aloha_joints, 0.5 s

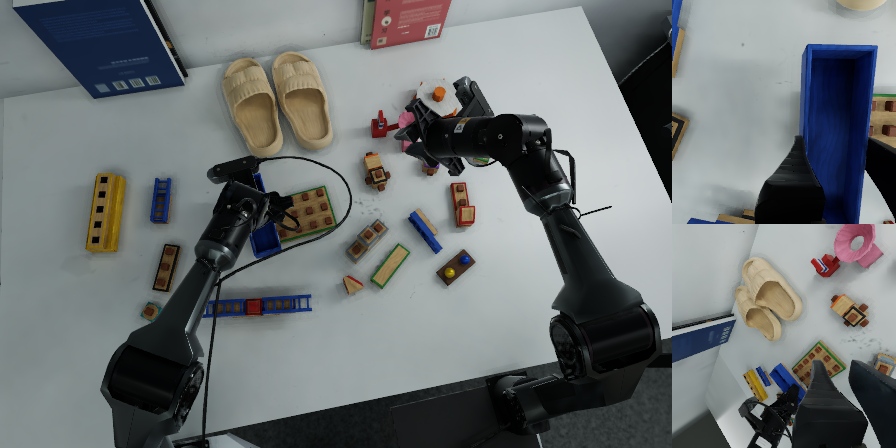R joints 4 102 -92 27 55 47, 448 -178 228, 44 42 -79, -63 -48 -61, 27. L joints -29 117 -95 10 59 -40, 419 103 87, 26 1 -97, 10 -100 1, 52. Camera 118 13 930, 29 -6 -96, -19 -98 0
[-0.499, 2.043, -1.663, 0.170, 1.031, -0.699, 0.52, 0.063, 1.773, -1.612, 0.476, 0.963, 0.824, 0.27]

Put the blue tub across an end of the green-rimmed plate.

[-0.506, 2.059, -1.637, 0.169, 0.996, -0.702, 0.38, 0.063, 1.773, -1.612, 0.476, 0.962, 0.824, 0.27]
